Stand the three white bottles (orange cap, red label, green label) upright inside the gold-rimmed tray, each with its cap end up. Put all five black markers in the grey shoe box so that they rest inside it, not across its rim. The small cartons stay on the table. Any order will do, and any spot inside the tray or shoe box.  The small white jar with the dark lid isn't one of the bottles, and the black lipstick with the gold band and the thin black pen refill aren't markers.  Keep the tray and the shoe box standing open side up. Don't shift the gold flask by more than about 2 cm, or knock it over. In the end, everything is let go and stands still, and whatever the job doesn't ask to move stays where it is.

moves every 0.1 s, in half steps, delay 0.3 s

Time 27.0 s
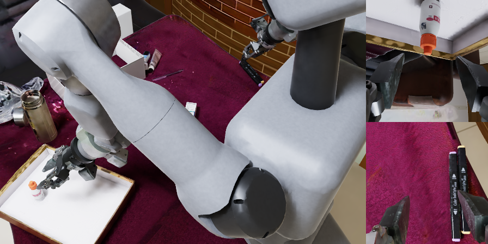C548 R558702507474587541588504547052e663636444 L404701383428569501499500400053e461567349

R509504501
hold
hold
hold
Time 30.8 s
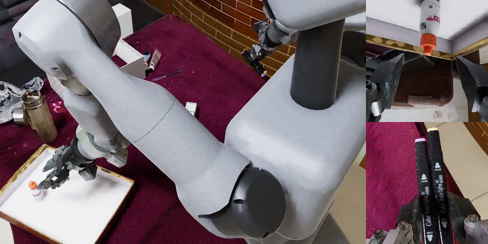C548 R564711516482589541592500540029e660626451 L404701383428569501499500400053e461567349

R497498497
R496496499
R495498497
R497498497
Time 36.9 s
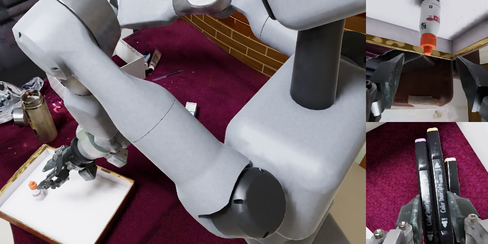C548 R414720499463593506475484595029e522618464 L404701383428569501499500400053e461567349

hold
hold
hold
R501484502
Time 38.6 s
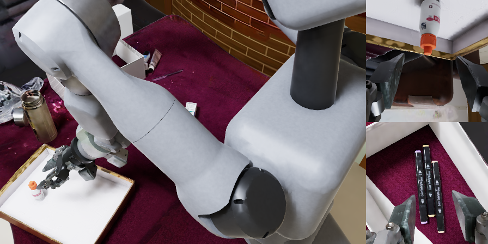C548 R420690499463593507475483595040e532595467 L404701383428569501499500400053e461567349

R500500494
hold
hold
hold
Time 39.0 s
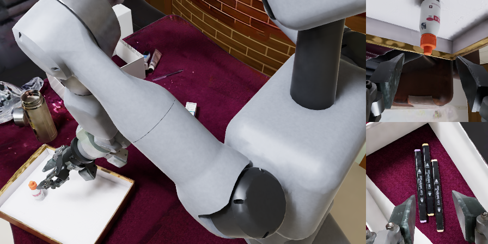C548 R420690499463593507475483595040e532594467 L404701383428569501499500400053e461567349

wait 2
R510502486500492500500
R522502472502484499500
R553506443503466495500
R572508419504452492500
R588508402503444491500
R591508394503440491500
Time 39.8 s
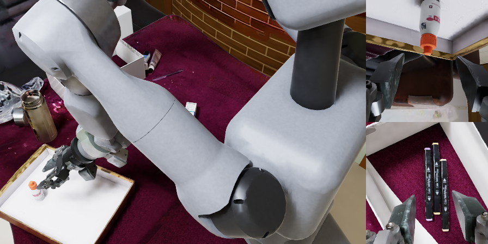C548 R423691494463593504466483592040e535591467 L404701383428569501499500400053e461567349

R593508393503440491500
R593510393503440491500
R593510393505438490496
R593510393506438492500
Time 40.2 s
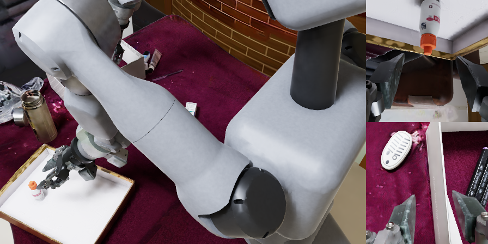C548 R442692472470595491427483566040e545580468 L404701383428569501499500400053e461567349

R593508393504440492495e531476498
R594510395503440491500e525484500
R588510391503440491500
R588510389503438491500
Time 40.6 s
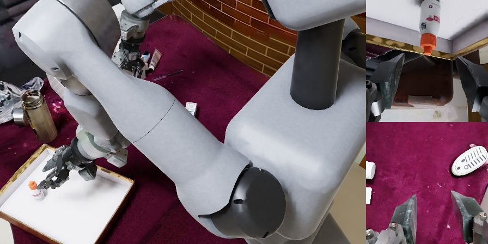C548 R460694452482597485405486527037e550573466 L404701383428569501499500400053e461567349

R590510390503438491500
R591512392506438492500e495494491
R588514395506440492500e488502496
R585516392501442491500
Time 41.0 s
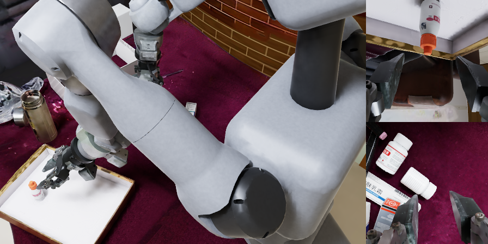C548 R475696434493598482401491489035e552569464 L404701383428569501499500400053e461567349

R575520408501448491500
R567520421504454492500
R545516445503470495500e477522506
R530510463501480497500e485532520
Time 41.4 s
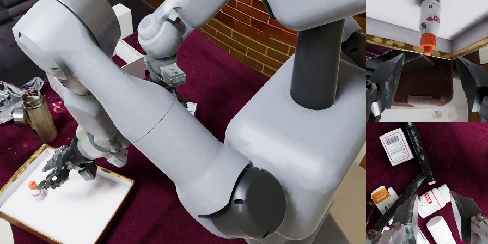C548 R491699414505599485414497449035e549568462 L404701383428569501499500400053e461567349

R514506479497492499500
R505502490
hold
hold
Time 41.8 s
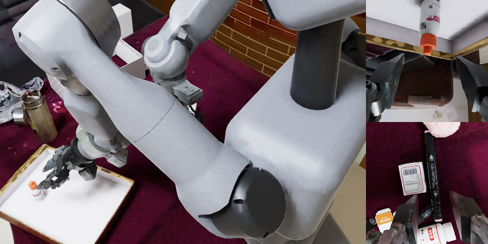C548 R499701405511599489425501433035e545571461 L404701383428569501499500400053e461567349

hold
R497510503
R492518507
R483540512500502500495
R478558518500502500495e473560528
R481568519499502498495e471574535
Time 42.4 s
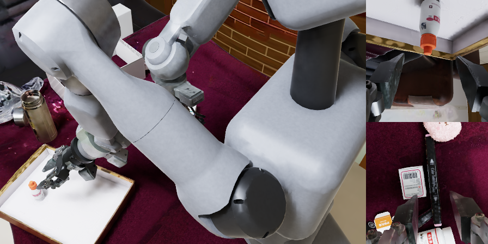C548 R500703405511599489426501433035e544573462 L404701383428569501499500400053e461567349

R484570514
R487558511
R494546506
R496528501e496540520
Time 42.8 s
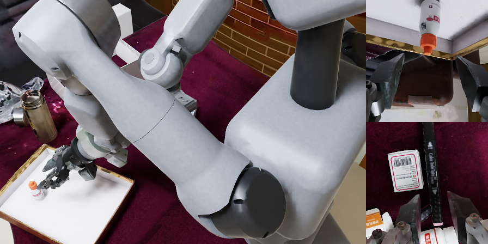C548 R495715409511599489426501433030e539583466 L404701383428569501499500400053e461567349

R498518501e504540524
R499506496498502501471
R497502499498502501471
R498500501500500500480
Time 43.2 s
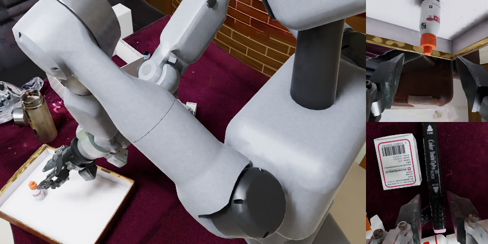C548 R495721410512599489426502433030e536589468 L404701383428569501499500400053e461567349

R498500501500500500487
R498500501501500502487
R498500501501500502487
hold
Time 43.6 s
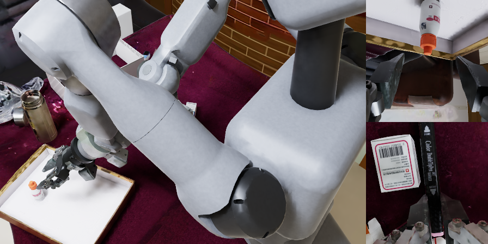C548 R495722410511599489425501434014e537591469 L404701383428569501499500400053e461567349

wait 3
R498494501
R498486501
R496466501
R495450504e523490513
R491440505e528490514
R490440501
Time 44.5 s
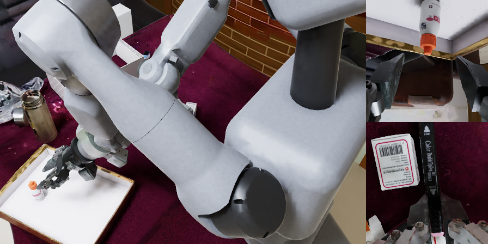C548 R494720410511599489425501434014e538590470 L404701383428569501499500400053e461567349

R492452501
R492466503
R497484503
R499494503
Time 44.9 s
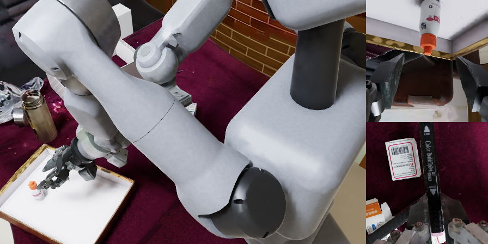C548 R493709410511599489425501434014e542588471 L404701383428569501499500400053e461567349

hold
hold
hold
R489494518500508500490
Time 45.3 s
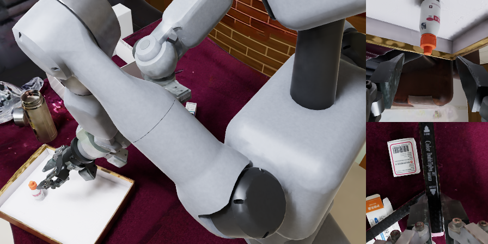C548 R493707411511599489425500434014e544586471 L404701383428569501499500400053e461567349

R480490536499516503490
R457478573500532506490
R443468601501544510490
R432460619502552512490
R434458619500552513490
R432458621500552513490
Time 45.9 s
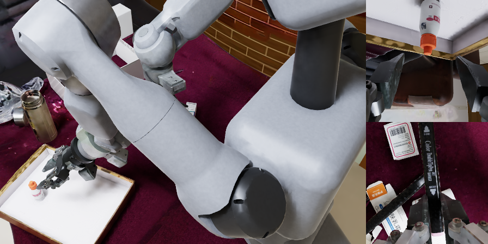C548 R488704420506599487416498446014e549586474 L404701383428569501499500400053e461567349

R432458621500554513490
R433460623502554512490
R433460623502552512490
R431464624500552513490
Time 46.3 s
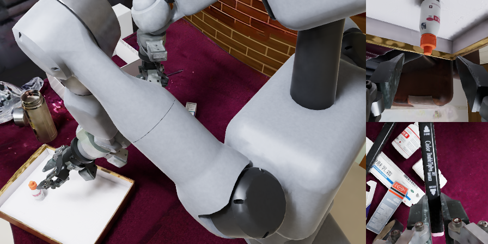C548 R474695445492599487402490484014e560586479 L404701383428569501499500400053e461567349

R431470624500552513490
R434480625502552512490
R434486625501552510490
R433498623499552511490
